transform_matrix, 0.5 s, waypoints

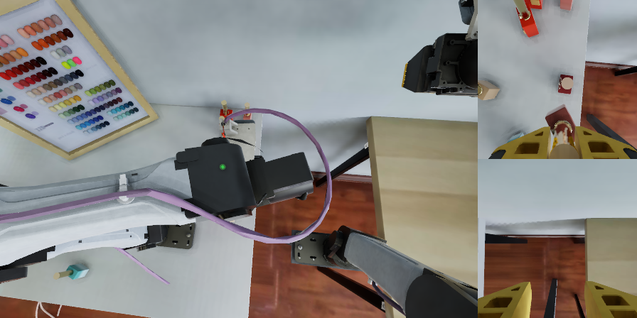R 281 -274 311, 48 1 -88, 1 -100 -1, 34. L 158 13 161, 49 5 -87, 10 -99 0, 13. Camera 29 -21 606, 31 9 -95, 10 -99 -6
right matrix: 0.877 0.014 0.480 0.281 0.009 -1.000 0.014 -0.274 0.481 -0.008 -0.877 0.311; gripper: 0.034
left matrix: 0.866 0.103 0.489 0.158 0.092 -0.995 0.047 0.013 0.491 0.005 -0.871 0.161; gripper: 0.013

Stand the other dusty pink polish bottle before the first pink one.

right matrix: 0.877 0.015 0.481 0.281 0.009 -1.000 0.014 -0.274 0.481 -0.008 -0.877 0.311
left matrix: 0.852 0.200 0.484 0.229 0.170 -0.980 0.105 0.049 0.496 -0.007 -0.869 0.171; gripper: 0.000
